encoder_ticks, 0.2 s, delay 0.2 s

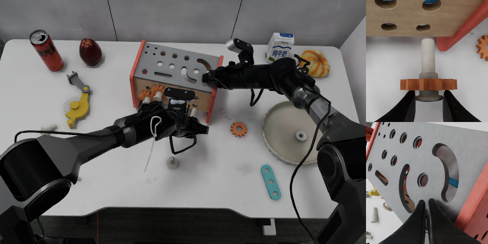R joints 14 114 -79 64 44 -40, 443 -77 168, 33 72 -61, 30 -69 -65, 0. L joints -47 112 -75 6 29 -39, 325 -31 99, 33 -33 -88, -25 -93 25, 24. Camera -2 -5 851, 41 -1 -91, 3 -100 3
2204,3341,1146,2771,2552,1594,0,1509,3320,1191,2111,2377,1606,24

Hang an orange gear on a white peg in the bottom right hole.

2198,3350,1152,2775,2537,1593,0,1513,3325,1187,2106,2388,1608,0
